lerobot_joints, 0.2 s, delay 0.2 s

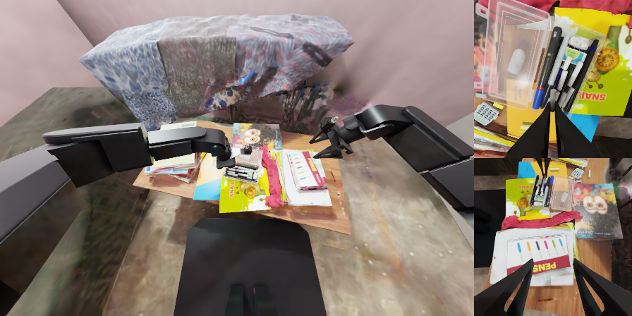R joints -31 47 32 -84 -61 71 62, 496 -239 167, 3 58 -81, 100 -6 0, 63. L joints 55 -31 -90 90 55 -20 -62, 482 74 64, 0 -20 -98, -99 -10 2, 7. Torso joints 200. Base. Camera 217 23 572, 51 4 -86, 2 -100 -4
{"right_j1.pos": -30.7, "right_j2.pos": 47.2, "right_j3.pos": 31.7, "right_j4.pos": -83.5, "right_j5.pos": -60.6, "right_j6.pos": 70.9, "right_j7.pos": 61.7, "right_grip.pos": 63, "left_j1.pos": 55.3, "left_j2.pos": -30.9, "left_j3.pos": -89.8, "left_j4.pos": 90.5, "left_j5.pos": 54.6, "left_j6.pos": -19.6, "left_j7.pos": -61.5, "left_grip.pos": 7, "t1.pos": 200.0, "forward.pos": 0.0, "left.pos": 0.0, "turn_left.pos": 0.0}

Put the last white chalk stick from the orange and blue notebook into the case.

{"right_j1.pos": -30.9, "right_j2.pos": 47.5, "right_j3.pos": 32.0, "right_j4.pos": -83.7, "right_j5.pos": -60.5, "right_j6.pos": 70.7, "right_j7.pos": 61.3, "right_grip.pos": 63, "left_j1.pos": 57.6, "left_j2.pos": -27.0, "left_j3.pos": -93.7, "left_j4.pos": 90.2, "left_j5.pos": 50.2, "left_j6.pos": -30.2, "left_j7.pos": -57.6, "left_grip.pos": 0, "t1.pos": 200.0, "forward.pos": 0.0, "left.pos": 0.0, "turn_left.pos": 0.0}
